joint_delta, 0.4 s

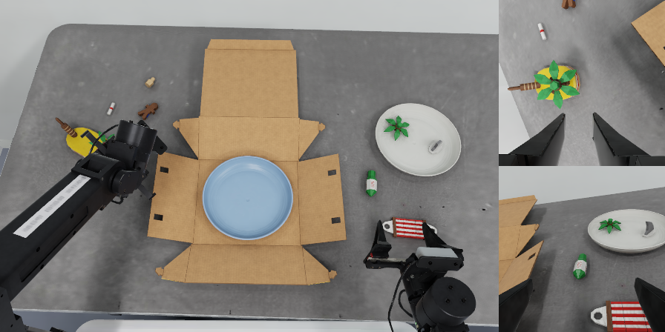R joints 3 2 1 -12 0 8, 238 -297 107, 97 3 -26, -1 -99 -14, 88. L joints -19 90 63 -34 -32 31, 376 265 112, 54 36 -76, -49 -61 -63, 23. Camera -1 -2 848, 45 0 -89, 0 -100 0

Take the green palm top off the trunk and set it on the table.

L535522528511486474501
